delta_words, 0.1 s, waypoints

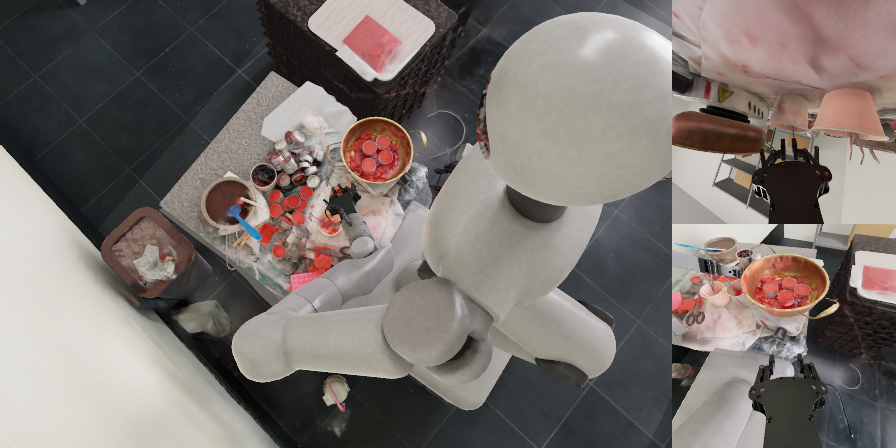R 281 1173 431, -74 62 28, 35 0 94, 42. L 13 1160 395, -25 56 79, -84 27 -46, 12. Camera 1243, 1 97 25, 100 -1 0

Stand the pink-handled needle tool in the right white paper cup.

R away 1 tipaway 0 L up 21 near 13 tipaway 0 open 1
